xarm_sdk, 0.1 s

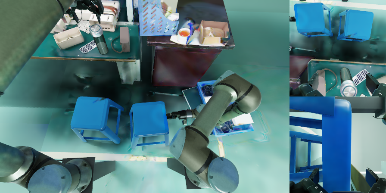R 371 -220 -342, -6 100 0, 0 0 100, 88. L 606 187 376, 10 0 -100, 0 100 0, 87. Camera 75 -22 793, 39 -3 -92, -4 -100 1
right.set_servo_cartesian([371.1, -219.9, -342.3, 89.8, 0.1, -176.6])
right.set_gripper_position(850)
left.set_servo_cartesian([606.4, 187.3, 376.5, 179.9, 5.6, 179.8])
left.set_gripper_position(845)

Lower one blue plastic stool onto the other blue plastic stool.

right.set_servo_cartesian([372.1, -204.3, -339.6, 89.9, 0.3, -176.6])
left.set_gripper_position(850)
